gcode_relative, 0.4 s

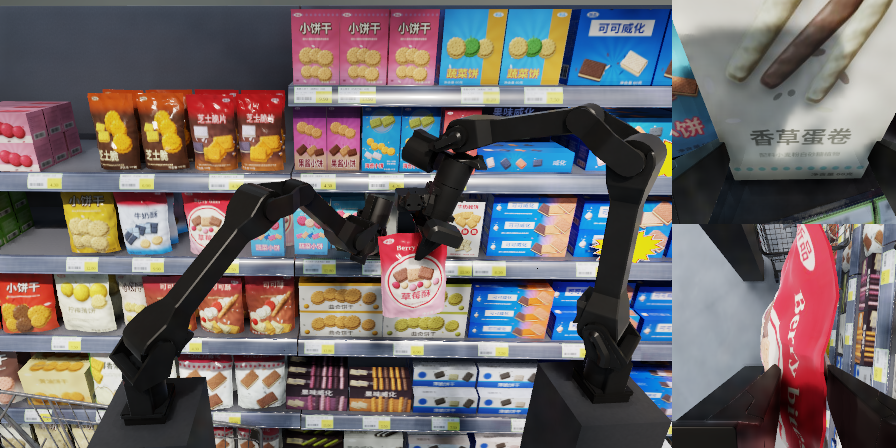R 219 -99 143, -1 33 -94, 100 -2 -2, 20. L 485 -67 34, 85 -31 -43, -35 -94 -2, 73. Camera -554 105 538, 92 -5 -39, -6 -100 0

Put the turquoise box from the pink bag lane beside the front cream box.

T1 G91 G1 X0.0 Y0.0 Z0.0 A0.0 B0.0 C0.0 S12.5
T2 G91 G1 X-5.7 Y-0.7 Z-1.0 A-0.1 B0.0 C-0.8 S72.1
